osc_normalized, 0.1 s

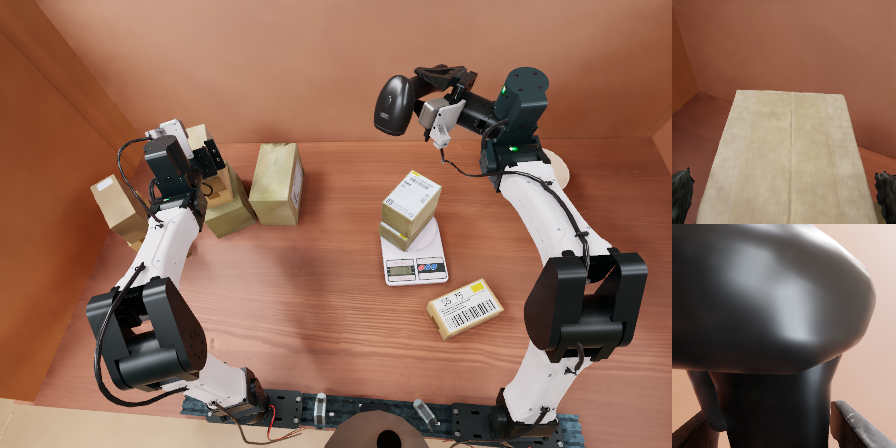R 532 -66 392, 54 84 7, 20 -20 96, 55. L 495 427 267, 86 38 -33, 40 -92 0, 91. Camera -3 3 822, 49 12 -86, 7 -99 -9

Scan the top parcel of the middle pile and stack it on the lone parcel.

[0.000, 0.000, 0.000, 0.000, 0.000, 0.000, 0.67, 0.000, 0.000, 0.000, 0.000, 0.000, 0.000, -1.00]
